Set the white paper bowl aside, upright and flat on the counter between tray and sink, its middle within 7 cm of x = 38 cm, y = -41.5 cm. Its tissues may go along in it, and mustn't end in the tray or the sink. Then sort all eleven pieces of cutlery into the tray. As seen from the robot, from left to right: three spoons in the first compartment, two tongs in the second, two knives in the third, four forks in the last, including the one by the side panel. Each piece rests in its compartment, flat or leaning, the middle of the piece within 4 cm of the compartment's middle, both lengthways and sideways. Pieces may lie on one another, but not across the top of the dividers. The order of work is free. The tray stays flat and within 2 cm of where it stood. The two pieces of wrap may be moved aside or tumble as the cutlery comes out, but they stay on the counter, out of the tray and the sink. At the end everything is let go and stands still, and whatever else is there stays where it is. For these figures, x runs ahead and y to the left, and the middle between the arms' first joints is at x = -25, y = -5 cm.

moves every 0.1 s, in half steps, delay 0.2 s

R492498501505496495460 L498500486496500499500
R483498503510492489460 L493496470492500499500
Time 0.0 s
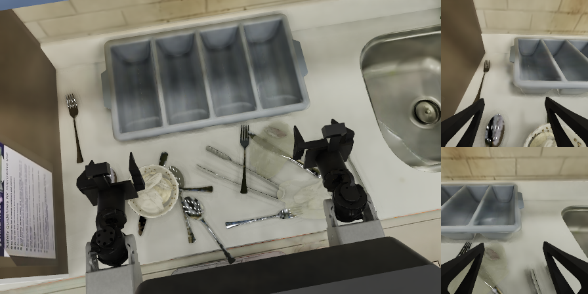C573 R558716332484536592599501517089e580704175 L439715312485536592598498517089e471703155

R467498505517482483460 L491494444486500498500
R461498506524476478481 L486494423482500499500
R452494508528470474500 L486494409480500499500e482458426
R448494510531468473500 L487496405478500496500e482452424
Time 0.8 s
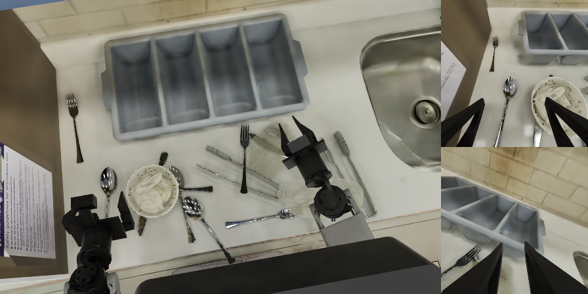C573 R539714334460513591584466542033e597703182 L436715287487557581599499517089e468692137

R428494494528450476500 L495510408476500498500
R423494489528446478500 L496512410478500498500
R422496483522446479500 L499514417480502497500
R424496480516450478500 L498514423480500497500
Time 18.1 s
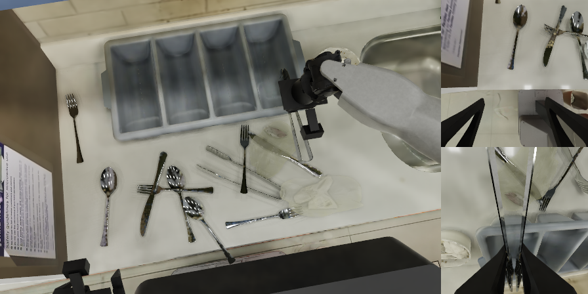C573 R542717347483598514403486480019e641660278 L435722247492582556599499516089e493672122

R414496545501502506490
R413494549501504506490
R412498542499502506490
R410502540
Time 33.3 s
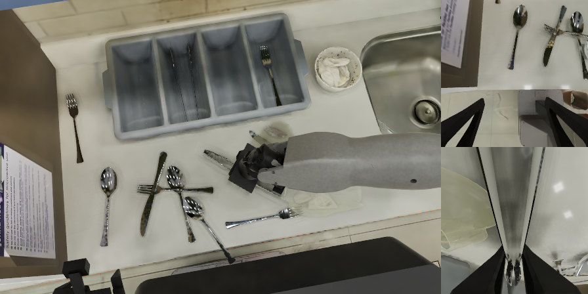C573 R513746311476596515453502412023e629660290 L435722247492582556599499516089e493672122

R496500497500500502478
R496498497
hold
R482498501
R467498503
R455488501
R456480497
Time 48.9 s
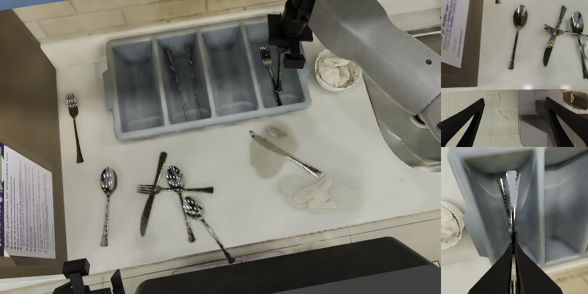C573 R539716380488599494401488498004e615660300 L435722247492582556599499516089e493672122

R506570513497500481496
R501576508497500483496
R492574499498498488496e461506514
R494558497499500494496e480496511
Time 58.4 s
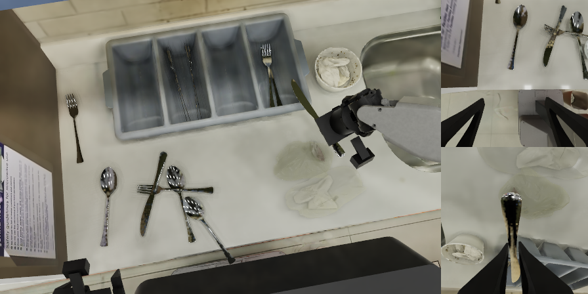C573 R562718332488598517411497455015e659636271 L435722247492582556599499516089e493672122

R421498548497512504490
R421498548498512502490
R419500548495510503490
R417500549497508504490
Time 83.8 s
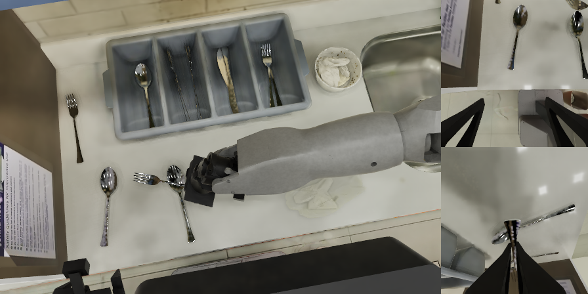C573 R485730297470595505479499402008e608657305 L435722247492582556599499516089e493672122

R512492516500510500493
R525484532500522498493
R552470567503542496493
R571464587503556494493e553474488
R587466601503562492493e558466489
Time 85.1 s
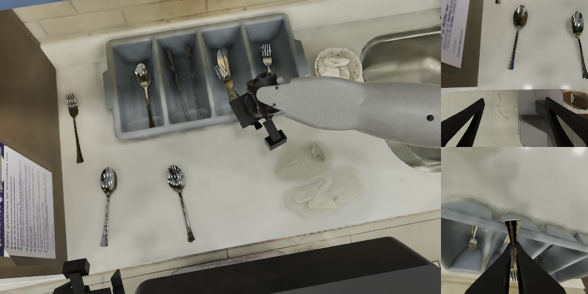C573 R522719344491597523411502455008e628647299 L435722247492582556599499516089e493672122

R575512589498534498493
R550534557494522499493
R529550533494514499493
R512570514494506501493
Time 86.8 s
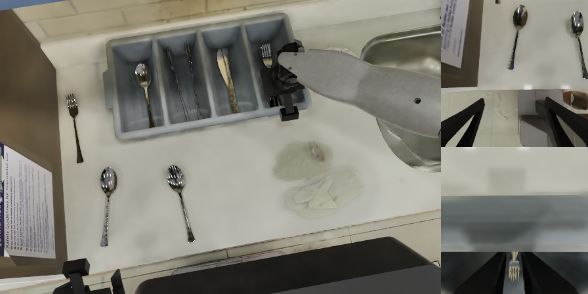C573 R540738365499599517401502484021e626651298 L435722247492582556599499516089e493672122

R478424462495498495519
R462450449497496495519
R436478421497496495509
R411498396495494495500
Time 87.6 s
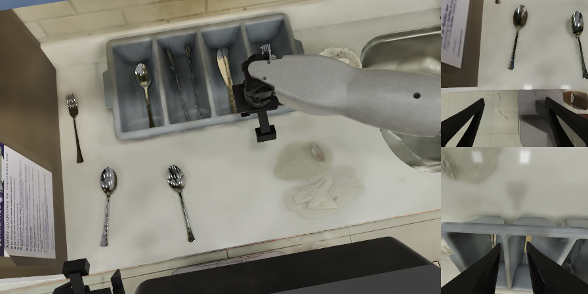C573 R522719342506599511402508483039e620649303 L435722247492582556599499516089e493672122

R400520378493492503500
R402526377493492505500
R402528377493492507500
R404528379492492509500
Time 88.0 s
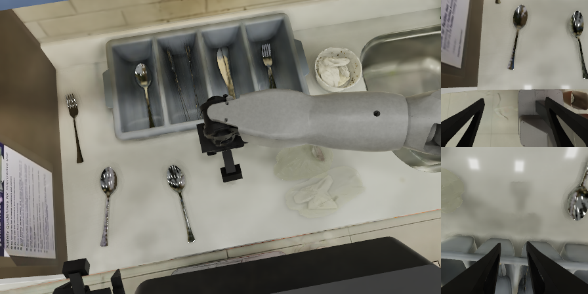C573 R500723316505600507402506479039e605658305 L435722247492582556599499516089e493672122

R415526389492492509500
R423524398493494507500
R447518429495496505500
R463510451497496504500
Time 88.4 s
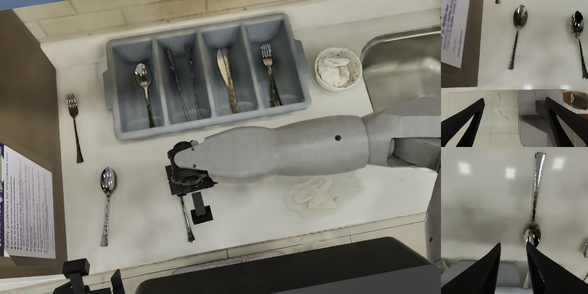C573 R483728295499600503403500475039e592667304 L435722247492582556599499516089e493672122

R483506479
R497504495
hold
hold
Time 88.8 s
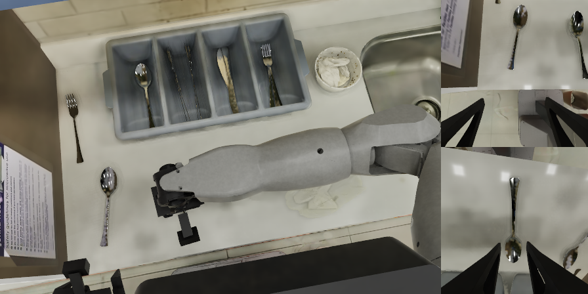C573 R478729288497600501404498472039e587671303 L435722247492582556599499516089e493672122

hold
R499520508500502498489
R496540513502504498489
R494556513502506498494
R495562503501504496500
R496558499e493538470
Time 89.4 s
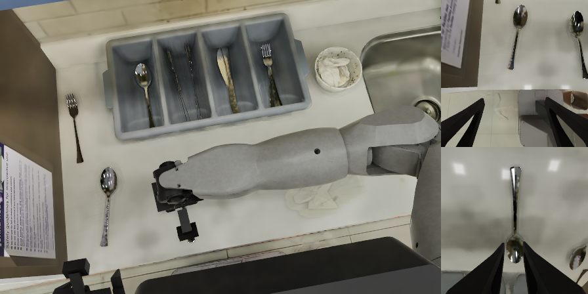C573 R478735292498600504403499475028e586673302 L435722247492582556599499516089e493672122

R496550497e498540465
R500540490
R502530488
R497518495500500502472
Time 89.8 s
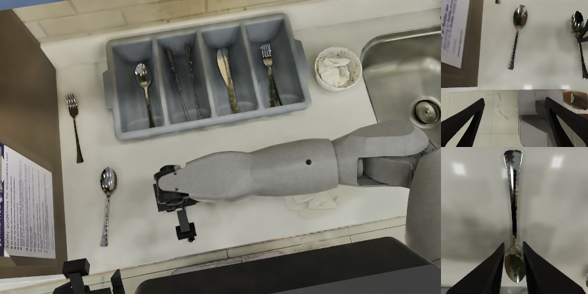C573 R478746292500600504403501477028e585678297 L435722247492582556599499516089e493672122

R494512499500500502472e501520482
R494510499500498502488e501520480
R501510492498498500494
R502506490498498500494
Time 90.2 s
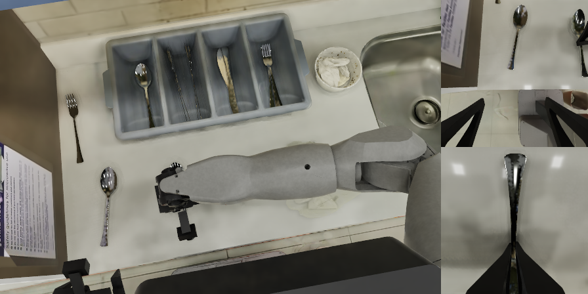C573 R477747293499600504403500477006e585680296 L435722247492582556599499516089e493672122

R504506490498498500494
R503484492
R503462494
R498428500500500500494
R496406512
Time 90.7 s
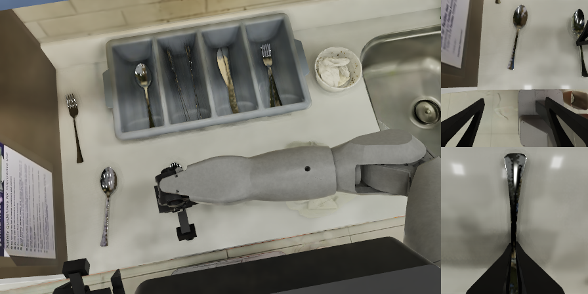C573 R477746291500600504403500477006e585680295 L435722247492582556599499516089e493672122

R495418517502502500494
R498442514
R501474506e498472524
R500492498e499478518
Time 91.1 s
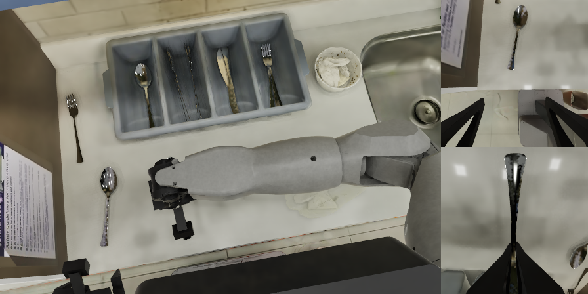C573 R477731293500600504403501477006e585677298 L435722247492582556599499516089e493672122

R499494504
R496490510
R499494504
R499496504
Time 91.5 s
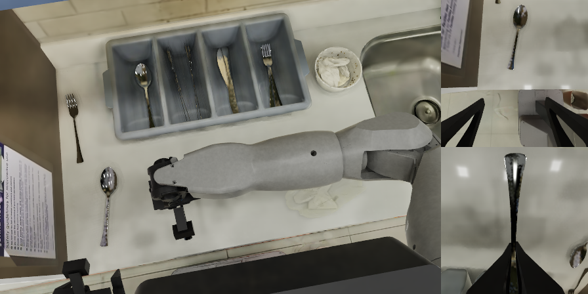C573 R477730292501600503403502476006e584674301 L435722247492582556599499516089e493672122

R500496502
hold
hold
hold
hold
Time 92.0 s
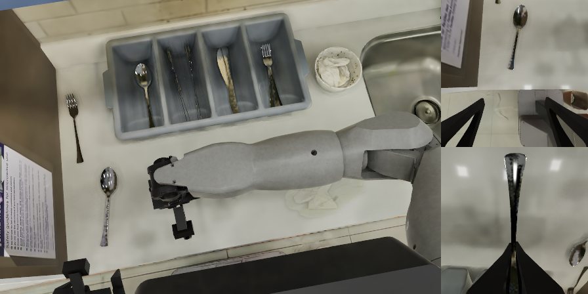C573 R477730292501600503403501477006e584673301 L435722247492582556599499516089e493672122

R492490523
R485480544500502498494
R471466580503504496494
R459456603e453434551
R449458617504502499494e446424556
R445456639504502499494e439424553
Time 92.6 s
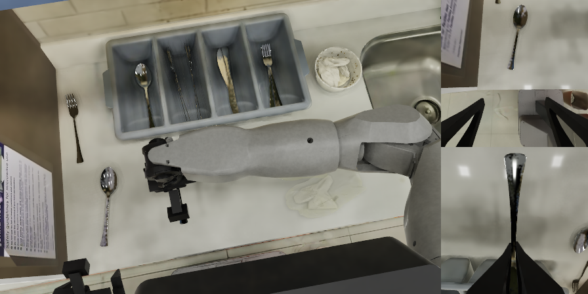C573 R475726303502600503402503480006e581669304 L435722247492582556599499516089e493672122

R444464647506504499494
R446476635506504501494
R448496623
R448506619502500500494e425466512
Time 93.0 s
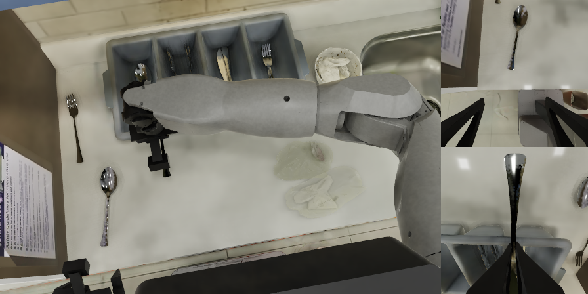C573 R464717334503600507402504483006e569656313 L435722247492582556599499516089e493672122

R449504615504502503494e422468508
R451496612
R458504586
R467518564502500502494
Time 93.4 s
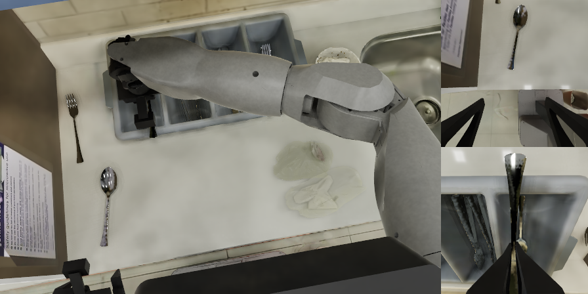C573 R457720355502600508401504484006e557652315 L435722247492582556599499516089e493672122

R477544531497500504494
R486570510
R496586497494500499494
R498588488494498501494
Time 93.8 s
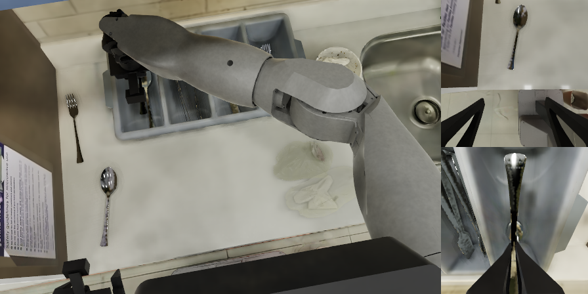C573 R451723368499600509401501485006e546651313 L435722247492582556599499516089e493672122

R494568487
R497552491
R495528493498498498516
R495510495498498500516
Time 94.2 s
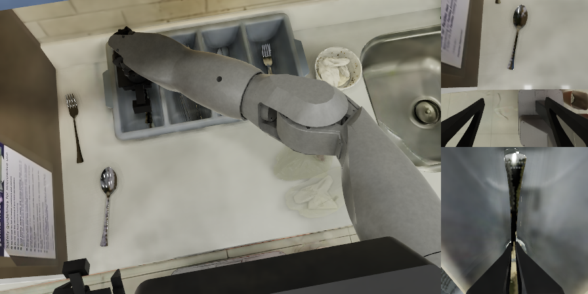C573 R452739368499600506401500485006e541656309 L435722247492582556599499516089e493672122

R493502495500498500513
R497502495e497510493
R498502498e497510493
R499504494
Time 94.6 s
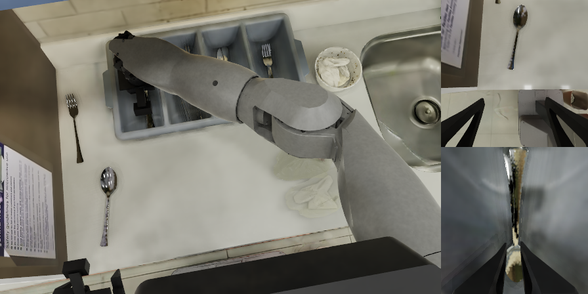C573 R451741368499600507401500485021e539657308 L435722247492582556599499516089e493672122

R499508492
R497502495
R496498499
hold
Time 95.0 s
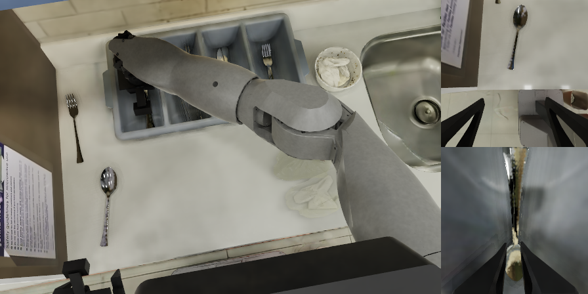C573 R451741368499600507401500484021e539658307 L435722247492582556599499516089e493672122

R501474494498502500500
R504450488496502499500
R499424480494500501500
R507406483496502497500
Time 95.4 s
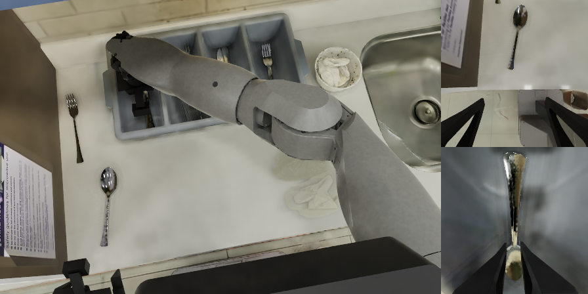C573 R450737364500600504401501483021e541657308 L435722247492582556599499516089e493672122

R498418465498504500519
R489440445500504500519
R476470409500504500509
R470488384498506498500
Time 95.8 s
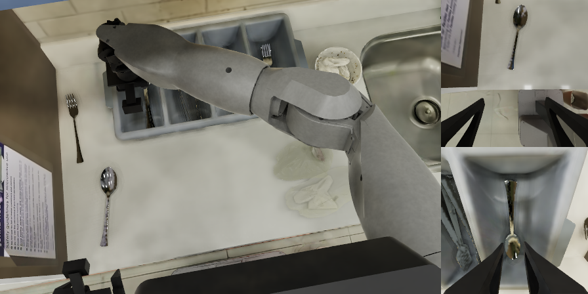C573 R449720357501600502401501486039e546655311 L435722247492582556599499516089e493672122

R463500366498506500500
R459506364500506500500e491512491
R458512361500506500500e482510489
R457514363500506500500
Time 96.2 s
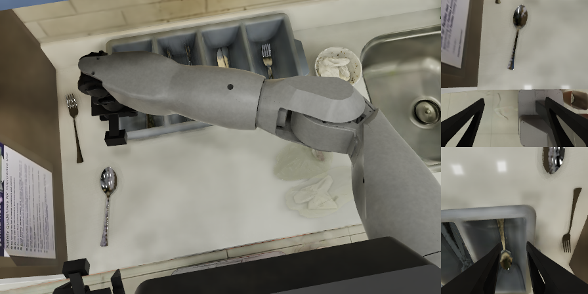C573 R444719336502600502400502491039e547657310 L435722247492582556599499516089e493672122

R455516367500506502500
R459528366500504502500
R466536373500504502500
R468532385
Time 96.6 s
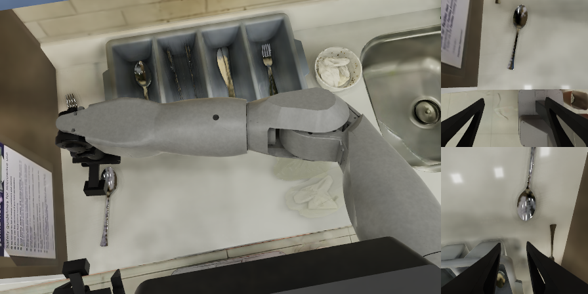C573 R436723310502600502400502496039e542661306 L435722247492582556599499516089e493672122

R474520421
R482510446500502502500
R489502478
R497502495
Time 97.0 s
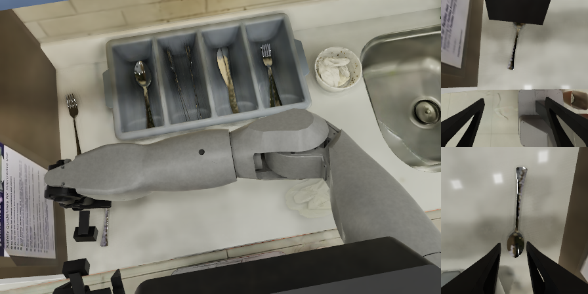C573 R430729288502600502400502497039e537667300 L435722247492582556599499516089e493672122

hold
R501500504
R501500504
hold
R499520506500504500489
R500540510500508500489
R501556508500510500494
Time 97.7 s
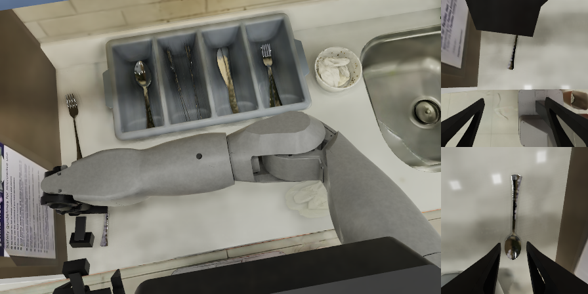C573 R429730288501600502400501498034e536668299 L435722247492582556599499516089e493672122

R504564503500508500500
R502558500e503540468
R501550496e501540466
R498538488
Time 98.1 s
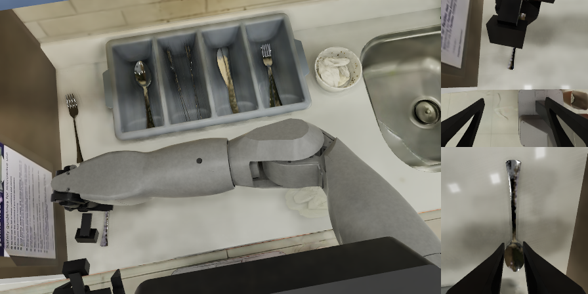C573 R430741292501600504400501505028e536672296 L435722247492582556599499516089e493672122

R500528488
R497516495500498502472
R496512499500498502472e499520482
R494508501500498502488e499520480
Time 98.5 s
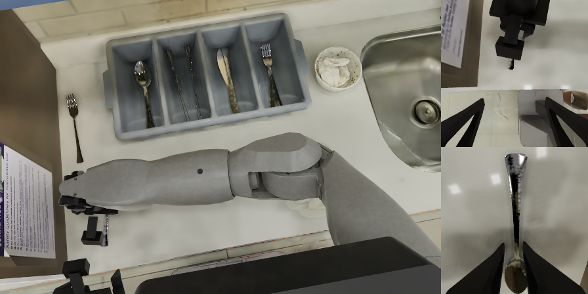C573 R431747290502600502400502505012e537677292 L435722247492582556599499516089e493672122

R499508494498500500494
R501506492498500500494
R501504494500500500494
R501482496
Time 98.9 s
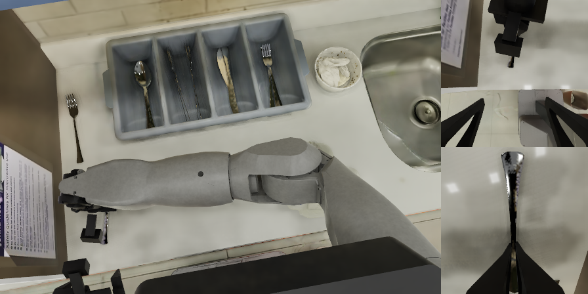C573 R430747291500600503400500505006e537679290 L435722247492582556599499516089e493672122

R500460498
R497428504
R495406515
R497418520
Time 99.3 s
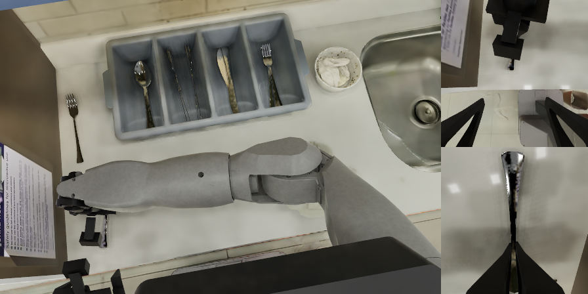C573 R430742289501600502400501503006e537677292 L435722247492582556599499516089e493672122

R498442514
R501474506
R504494499e498486512
Re498488510
